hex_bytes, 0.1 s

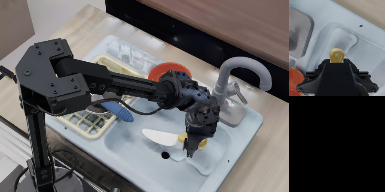R 89 738 448, 0 99 15, -16 14 -98, 27. Camera 794, 0 80 60, 100 0 0

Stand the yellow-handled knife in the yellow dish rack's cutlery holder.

7FE7C774387B8B57B7FFF
